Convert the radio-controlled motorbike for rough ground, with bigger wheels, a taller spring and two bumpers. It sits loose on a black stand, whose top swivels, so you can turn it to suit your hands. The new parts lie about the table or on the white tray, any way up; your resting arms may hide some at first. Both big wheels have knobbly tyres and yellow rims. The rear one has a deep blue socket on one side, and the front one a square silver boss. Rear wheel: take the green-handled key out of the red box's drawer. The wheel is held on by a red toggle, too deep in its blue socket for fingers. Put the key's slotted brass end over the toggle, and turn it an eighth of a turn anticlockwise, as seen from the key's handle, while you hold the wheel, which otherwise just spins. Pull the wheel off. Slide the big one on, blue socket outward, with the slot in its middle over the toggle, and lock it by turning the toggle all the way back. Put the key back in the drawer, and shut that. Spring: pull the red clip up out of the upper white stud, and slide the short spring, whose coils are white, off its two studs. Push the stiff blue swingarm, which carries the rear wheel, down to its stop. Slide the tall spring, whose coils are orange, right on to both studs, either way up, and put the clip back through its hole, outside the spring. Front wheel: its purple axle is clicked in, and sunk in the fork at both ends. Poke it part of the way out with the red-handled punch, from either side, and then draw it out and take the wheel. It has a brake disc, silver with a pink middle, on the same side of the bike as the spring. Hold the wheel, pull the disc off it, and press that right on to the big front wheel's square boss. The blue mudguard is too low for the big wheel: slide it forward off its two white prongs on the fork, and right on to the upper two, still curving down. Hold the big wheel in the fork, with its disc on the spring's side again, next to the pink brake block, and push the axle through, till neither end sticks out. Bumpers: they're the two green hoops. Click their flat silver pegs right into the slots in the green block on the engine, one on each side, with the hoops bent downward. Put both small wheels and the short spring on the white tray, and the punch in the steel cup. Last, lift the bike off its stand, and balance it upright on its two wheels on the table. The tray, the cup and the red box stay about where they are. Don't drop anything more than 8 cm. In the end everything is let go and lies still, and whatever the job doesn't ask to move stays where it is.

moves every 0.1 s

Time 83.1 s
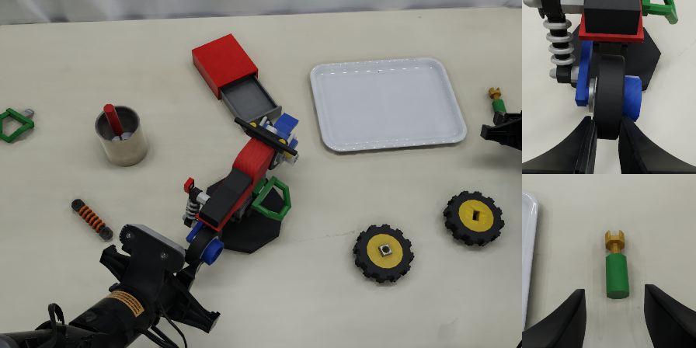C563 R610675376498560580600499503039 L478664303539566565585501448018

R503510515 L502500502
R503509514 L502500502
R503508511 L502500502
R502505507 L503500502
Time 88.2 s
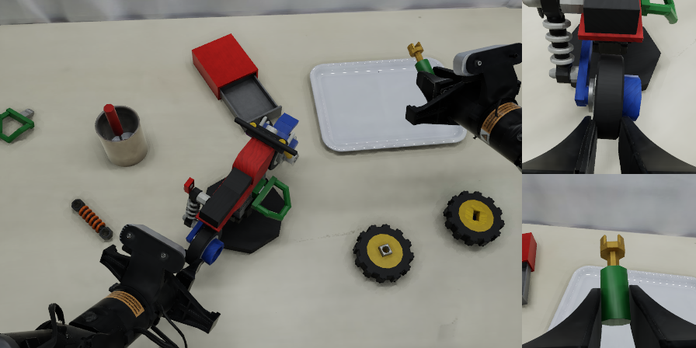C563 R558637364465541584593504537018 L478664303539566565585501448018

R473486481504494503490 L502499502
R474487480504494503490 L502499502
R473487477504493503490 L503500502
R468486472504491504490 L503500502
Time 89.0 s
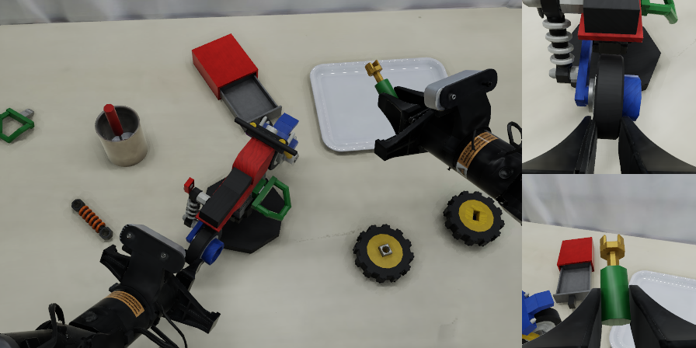C563 R541631349450534580586507551018 L478664303539566565585501448018

R477491476503493504490 L502499502
R478493475503493504490 L502499502
R476494471502492504490 L502500502
R472495465502490505490 L502500502
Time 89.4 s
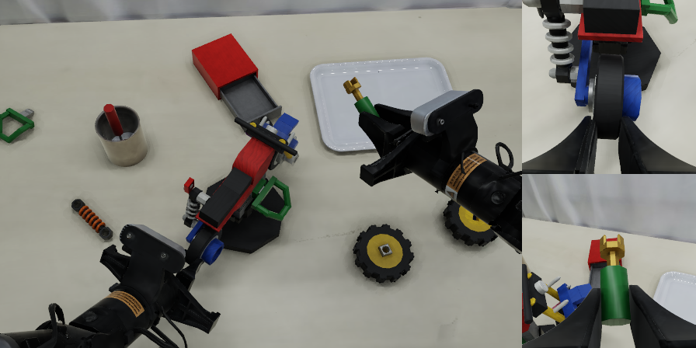C563 R533629340442530576581509558018 L478664303539566565585501448018

R479495474502492504490 L502499502
R480498473501492504490 L502499502
R479500469501491504490 L503500502
R475501463500490505490 L503500502
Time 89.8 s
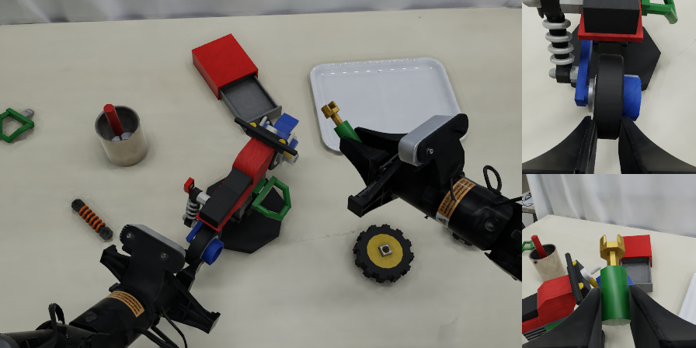C563 R526630330434528570574512566018 L478664303539566565585501448018

R482500472501492504490 L502499502
R483503473500492503490 L502499502
R481506469499491503490 L502499502
R478509463497489503490 L502500502
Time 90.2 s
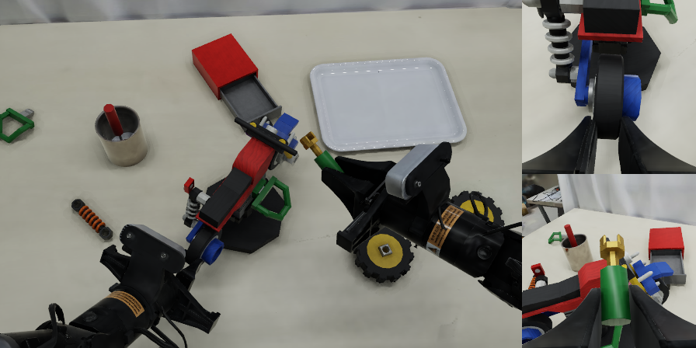C563 R520632321427528562567515572018 L478664303539566565585501448018

R484506473498492503490 L502500502
R485509474497492502490 L502499502
R484514472495491502490 L503499502
R481520467494490501490 L503499502
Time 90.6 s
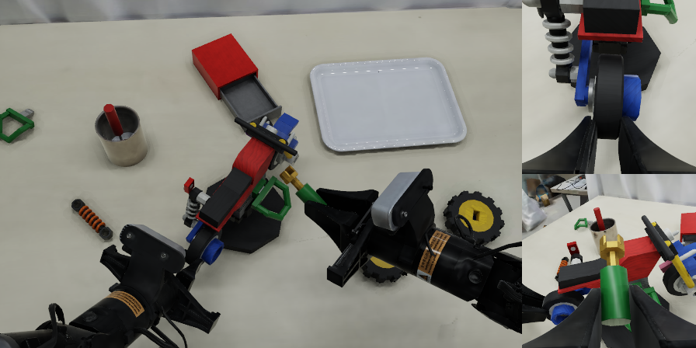C563 R515636311421530553560519578018 L478664303539566565585501448018

R487515476495492501490 L503499502
R488520479493493499490 L502499502
R487526478491493498490 L502500502
R484533474489491496490 L502499502
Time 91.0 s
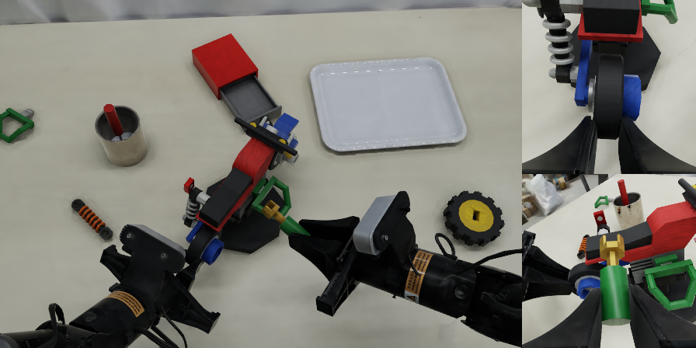C563 R511643304418536543553524581018 L478664303539566565585501448018

R486537475488492495490 L502499502
R488539478488492494490 L502500502
R490537481488493494490 L502500502
R490534485489494494490 L502499502
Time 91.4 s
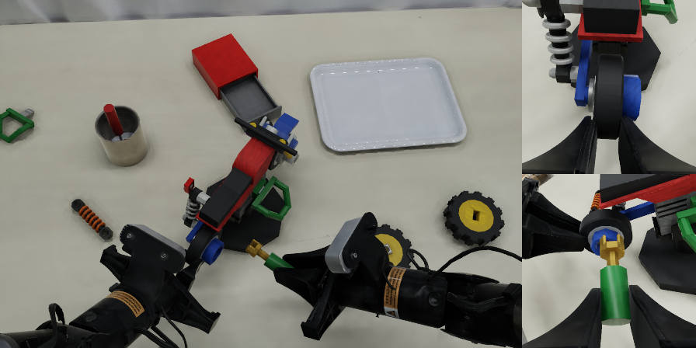C563 R507656297418549531549531581018 L478664303539566565585501448018

R491529488491495494490 L502499502
R491523492493496496490 L503499502
R491516496495498497490 L503499502
R490508501497499499490 L503499502
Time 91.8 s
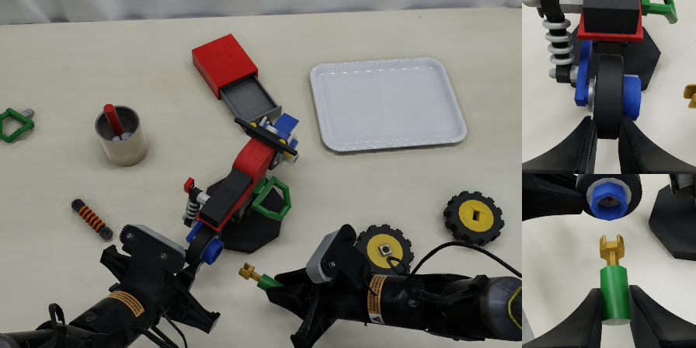C563 R505665294421556523548534581018 L478664303539566565585501448018

R489502505 L502500502
R490500506 L502499502
R491500506 L502499502
R491500506 L502499502
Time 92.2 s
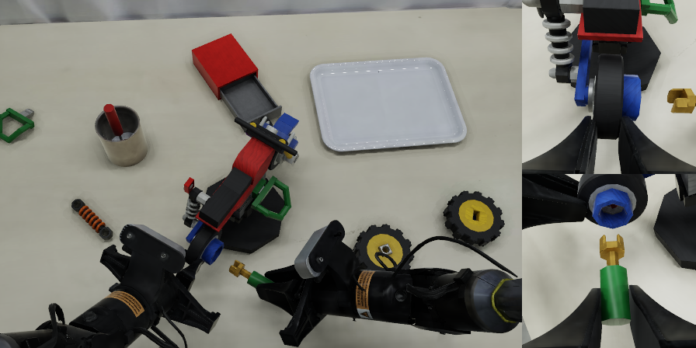C563 R502665295420556523547535581018 L478664303539566565585501448018

R492501506 L502499502
R492501506 L502500502
R495501504 L503500502
R498500502 L502499502
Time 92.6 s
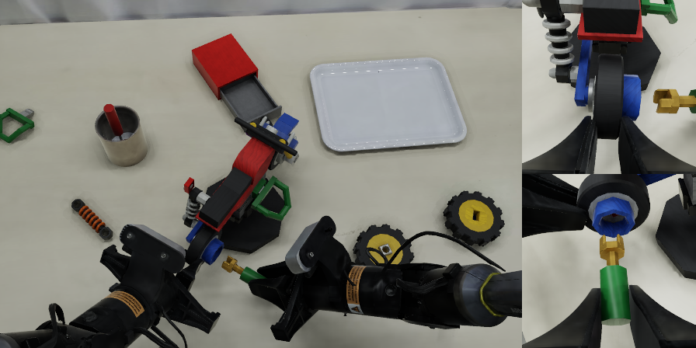C563 R499665296420556523547535581018 L478664303539566565585501448018

L502499502
L502499502
L503499502
L502500502
L502499502
L502499502
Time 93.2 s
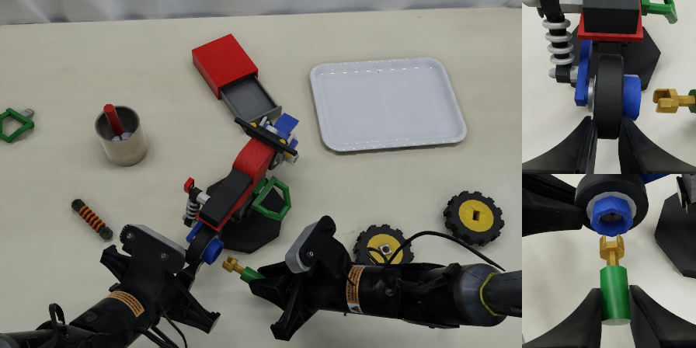C563 R500665296420556523548535581019 L478664303539566565585501448018

L503499502
L503499502
L503499502
L502499502
L502499502
R498500501506501496490 L502499502497499502490
R496499501512502492490 L502498502494499504490
R497499503516503490490 L503498501492500505490
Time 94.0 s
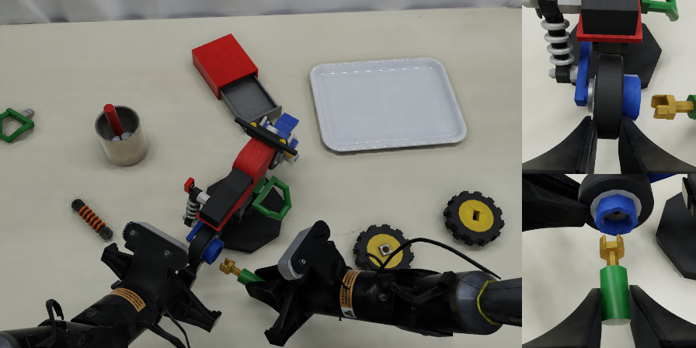C563 R498666296423558527550527582019 L478664303537569563585502448018

R498498505517504490490 L502498501491500505490
R500498505512503494490 L502498500492500505490
R501497504506502497490 L503498500492501504490
R501497502 L503499500495501502490
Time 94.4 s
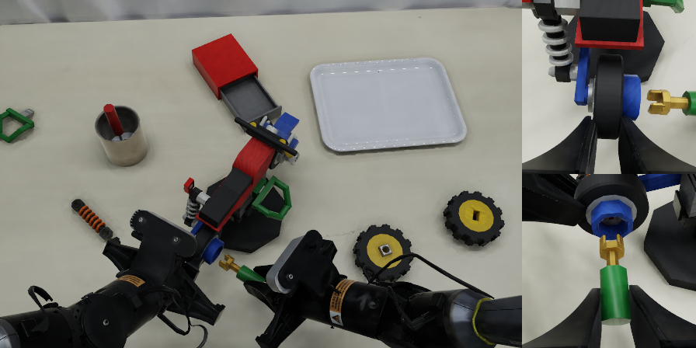C563 R498666297428560536554514583019 L478664303533575557585502448018

R500497501 L503499500497501500490
R500497501 L503499500
R500497501 L503499500
R500497501 L503499500
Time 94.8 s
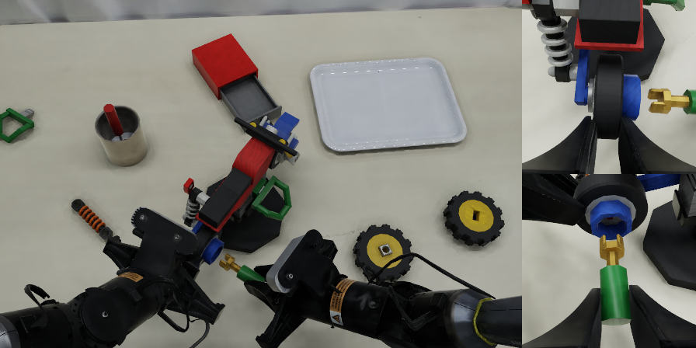C563 R498666297429560536554514583019 L478664303532576556585502448018

R500497501 L503499500
R500498501 L503499500
R500498501 L503499500
R500497501 L503499500
R500497501 L503499500
R500498501 L503498500
R500498501 L503499500
R500498501 L503499500
R496497503 L503498500
R493497506 L503499500
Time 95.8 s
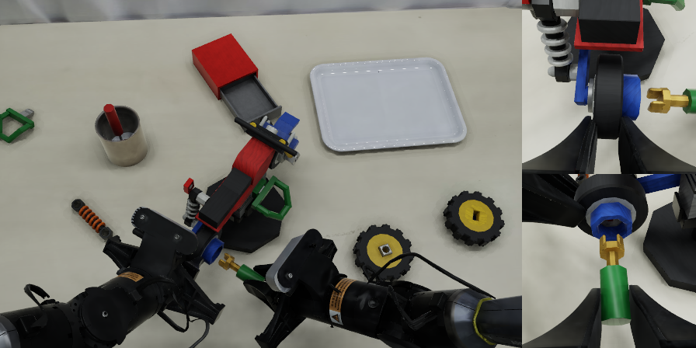C563 R498665297428559536554514583019 L478664303532576556585502447018

R490498508 L503499500
R490500508 L503498500
R494502505 L503499500
R493500506 L504499499
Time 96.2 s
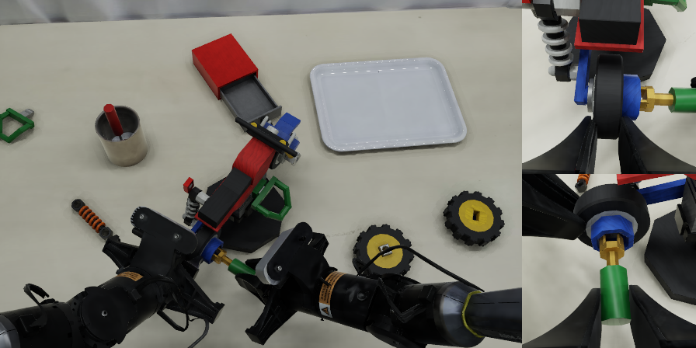C563 R495665299429560536554514583019 L478664303532576556585503448018

R493499506 L504498499
R492499506 L504499499
R492499506 L504499499
R492499506 L504498499
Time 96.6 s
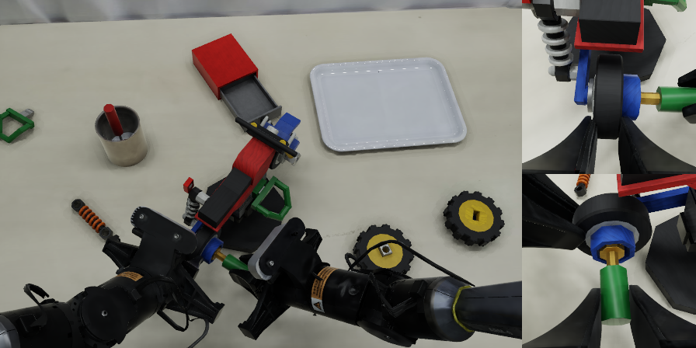C563 R493665301429560537554514583019 L478664303532576556585503448018

R492499506 L504499499
R494499504 L504499499
R496499503 L504499499
R498499502 L504499499
